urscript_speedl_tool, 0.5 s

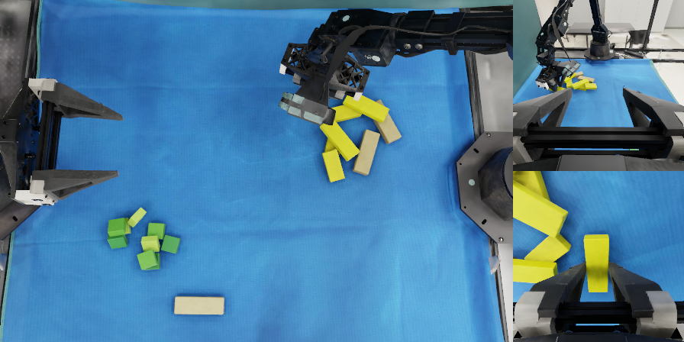R 135 778 347, 2 100 -1, -93 2 37, 27. L -173 523 159, 99 10 0, 0 -1 -100, 68. Camera 801, 2 97 23, 100 -2 0

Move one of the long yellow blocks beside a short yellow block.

speedl(in_tool([0.000, 0.002, 0.001, 0.00, 0.00, 0.00]), a=5) # right
rq_move(204) # right
speedl(in_tool([0.000, 0.000, 0.000, 0.00, 0.00, 0.00]), a=5) # left
rq_move(0) # left
